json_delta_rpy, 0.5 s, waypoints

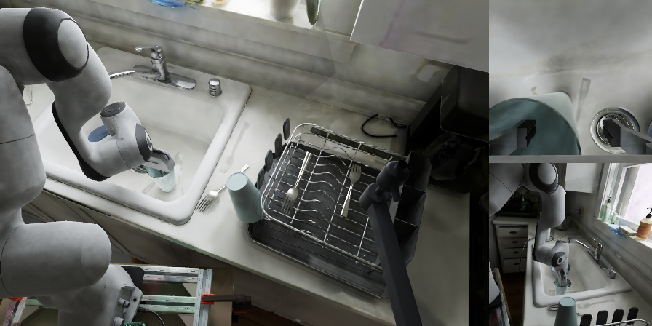R 409 -18 -79, -6 -13 -99, 31 94 -14, 77. Camera -113 -349 848, 51 2 -86, 4 -100 0

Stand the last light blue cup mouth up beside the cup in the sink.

{"arm": {"position": {"x": -10.3, "y": -22.3, "z": 170.5}, "rotation": {"roll": -11.4, "pitch": 7.1, "yaw": 2.2}, "grip": 1.00}}
